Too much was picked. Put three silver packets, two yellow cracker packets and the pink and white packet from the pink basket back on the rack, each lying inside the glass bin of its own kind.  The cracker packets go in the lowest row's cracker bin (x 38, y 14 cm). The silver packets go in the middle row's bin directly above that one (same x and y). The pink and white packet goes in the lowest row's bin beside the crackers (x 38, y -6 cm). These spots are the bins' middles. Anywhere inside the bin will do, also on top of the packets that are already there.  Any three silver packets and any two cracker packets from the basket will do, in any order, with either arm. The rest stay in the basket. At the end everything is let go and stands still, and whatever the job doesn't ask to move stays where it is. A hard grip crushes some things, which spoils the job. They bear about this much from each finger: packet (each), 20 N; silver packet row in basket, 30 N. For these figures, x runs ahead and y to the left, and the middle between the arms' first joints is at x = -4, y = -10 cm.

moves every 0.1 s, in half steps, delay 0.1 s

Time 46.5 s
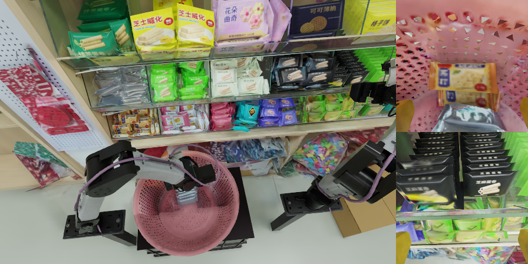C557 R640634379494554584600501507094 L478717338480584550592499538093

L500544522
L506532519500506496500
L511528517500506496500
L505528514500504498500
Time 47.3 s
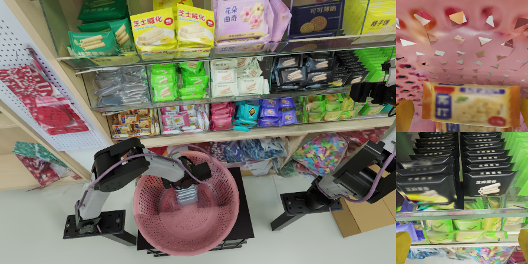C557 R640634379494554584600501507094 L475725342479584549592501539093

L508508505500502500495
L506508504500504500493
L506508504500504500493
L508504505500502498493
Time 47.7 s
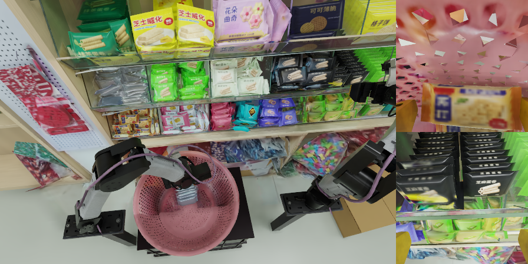C557 R640634379494554584600501507094 L475726342479584549592501539084

L506504502500502498493
L504502500500500498494
L504502500500500500495
hold
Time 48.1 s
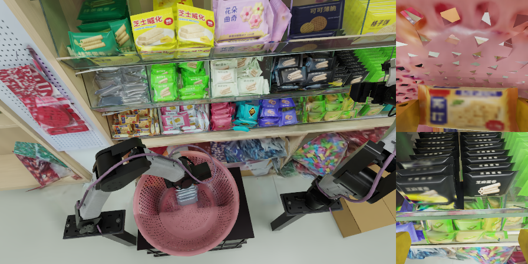C557 R640634379494554584600501507094 L476726342479584550592500538079

hold
L496500498498498502507
L490500495498498504500
L491484493500498506500
L491468489501498506500
L493444491509504507500
L497422494517508507500
L495394494530518506500
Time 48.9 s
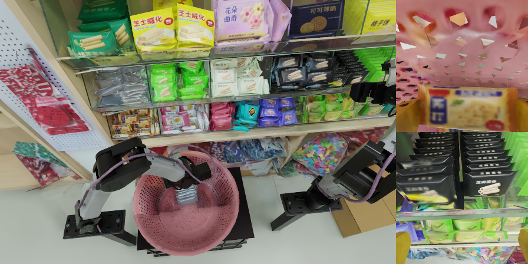C557 R640634379494554584600501507094 L474724342476583551593504537079

L489374489540524507500
L475370482543530510500
L468374479545530514500
L470396479537526509500
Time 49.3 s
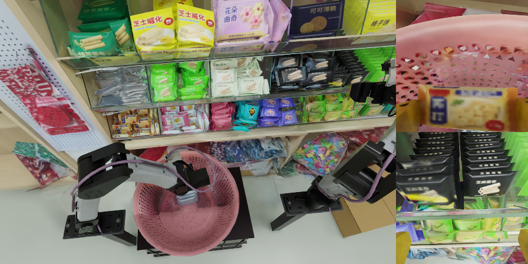C557 R640634379494554584600501507094 L473707339483571568597500524079

L475414482530520506500
L483442491520512504500
L488462495512506503500
L490474497508504503500
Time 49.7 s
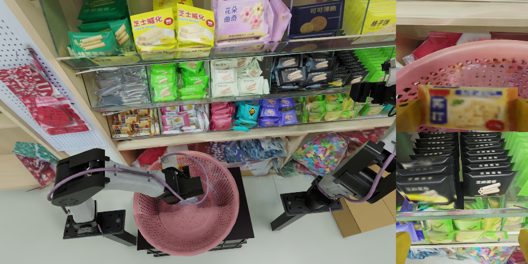C557 R640634379494554584600501507094 L471699337487563577599500517079

L490480497
L492480495
L492480495
L496482496
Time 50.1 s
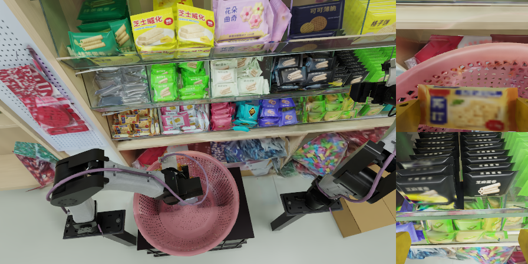C557 R640634379494554584600501507094 L471698337487562578599501516079

L496488498
L498496500
hold
hold
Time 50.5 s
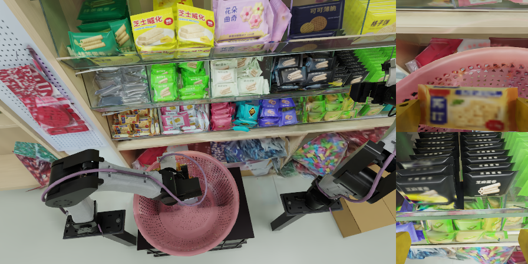C557 R640634379494554584600501507094 L470696337488561578599500515079

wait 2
L499484514508508501500
L500470528516514503500
L482448545522518504500
L473434556526520500500
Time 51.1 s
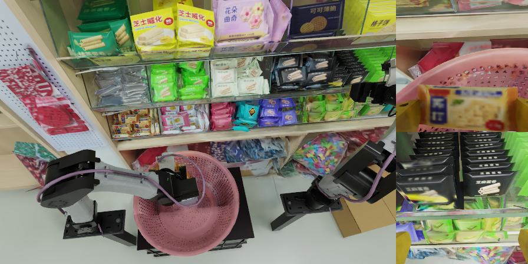C557 R640634379494554584600501507094 L468694338491557582600503509078

L444426566528518500500
L430422568528518498500
L432418569529518494500
L442412569531520491500
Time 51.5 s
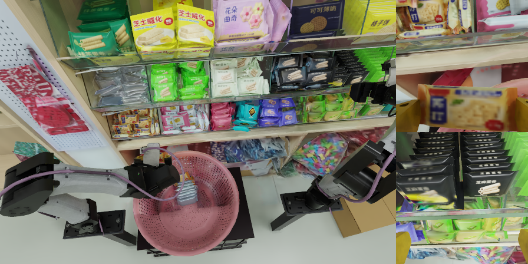C557 R640634379494554584600501507094 L452684347494547588600505503078

L448404574540514483500
L447398580546510476500
L451422588542502479500
L454440595538496483500
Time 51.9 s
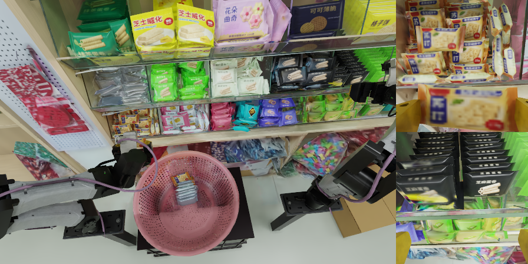C557 R640634379494554584600501507094 L435674358492531595600500508078

L476470592529498490500
L491488588523500492500
L504496577519504492500
L508494567519504488500
